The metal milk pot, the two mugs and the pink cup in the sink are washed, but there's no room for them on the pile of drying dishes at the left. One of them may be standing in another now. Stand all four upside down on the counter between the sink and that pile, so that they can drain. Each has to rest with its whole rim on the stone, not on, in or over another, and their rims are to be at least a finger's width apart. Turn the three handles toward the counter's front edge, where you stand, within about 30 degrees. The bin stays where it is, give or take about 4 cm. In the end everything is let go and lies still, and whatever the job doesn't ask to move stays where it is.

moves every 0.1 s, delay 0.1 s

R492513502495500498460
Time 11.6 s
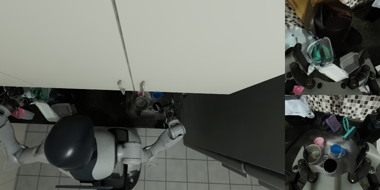C578 R538771299467525591594500534121e509794193 L315735305534558574591500458121e297750200

R485527503490499497460
R486521502492498499460e506493483
R486521502492499498460e512489479
R484529502488499495469
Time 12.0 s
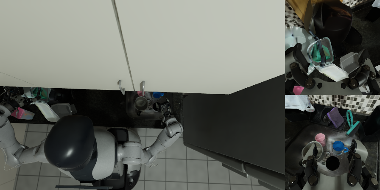C578 R534778300467534588594501535072e510793191 L315735305534558574591500458121e297750200

R481529503488498496482
R482528504488498496495e513491491
R481530504488498495500e517488490
R481531502488497494500
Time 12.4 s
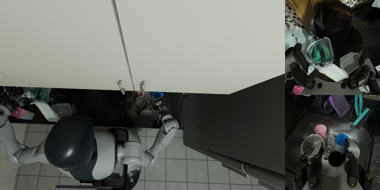C578 R528790301469550581594502535048e513790187 L315735305534558574591500458121e297750200

R480531503488497495500
R480531504487497495500
R481528504489497495500e518491505
R482529505488497496500e522488507
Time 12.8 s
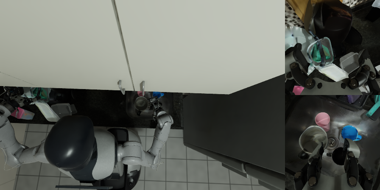C578 R521802303471565570593501537048e518788188 L315735305534558574591500458121e297750200

R483531503487496496500
R485527503489497496500
R490516503493498497500
R493513502494498498500e519487507
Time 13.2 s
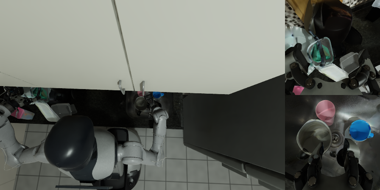C578 R515813304472577558592503540048e524785191 L315735305534558574591500458121e297750200

R495513503494499498500e522484507
R496515501494498497500
R496512501495498498500
R497509501496499499500
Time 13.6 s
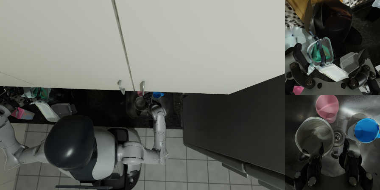C578 R512819304473582551591504542048e530781195 L315735305534558574591500458121e297750200

R498507501497499499500e513489505
R498506501497499499500e515487505
R499507500497499498500
R498507501497500499500
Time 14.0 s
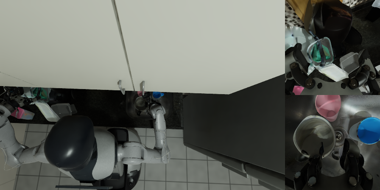C578 R511821305474584547590505542048e534778197 L315735305534558574591500458121e297750200

R499506501
R500503501e508492502
Re508492501
hold
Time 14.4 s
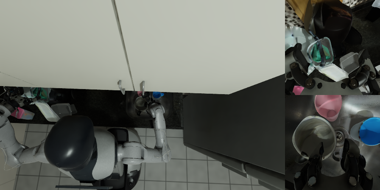C578 R511823305474585546591505542048e535777199 L315735305534558574591500458121e297750200

hold
hold
R499511500
R498520502499500499500
R497525502
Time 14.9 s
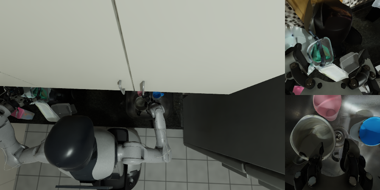C578 R511826305475585545591504542048e536777199 L315735305534558574591500458121e297750200

R496522504
R497518503
R497514502 Le499495495
R498508502 Le499494495
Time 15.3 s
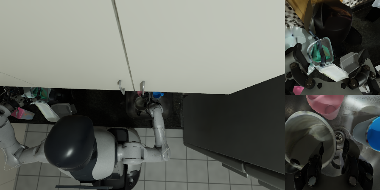C578 R510834306475586545591504542048e534779200 L315735305534558574591500458121e297750200

R498505502
R499501502501500500460
R499500501501500500460
R500500500500500500464
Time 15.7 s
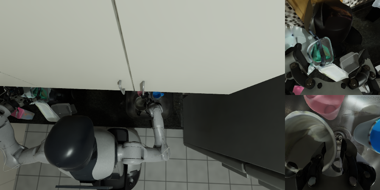C578 R510836307475586545591504542026e533779200 L315736305534558574591500458121e297749199

R500499501500500500483
R500499501500500500494
R500499500500500500494
R500500500500500500494
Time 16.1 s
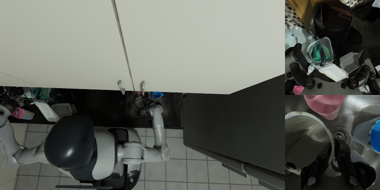C578 R510836307475586545591504542006e533779200 L315736305534558574591500458121e296749199

R499485500500502503494 L515500496498502497460
R498471500499503507494 L529500492496504494460
R498464502499504510495 L536501490495505493460
R498465502499505511495 L536503490495505492460
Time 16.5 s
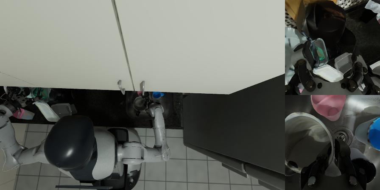C578 R508829306470585544591512539006e534779200 L323735303540558571589493456084e296748199

R497469502499505510495 L533503491495505493468
R495472501499505510495e510490501 L533503492495505493482
R493473501499505511495e511488500 L535502491495505492495
R495476500499505510495 L535502491495506492500
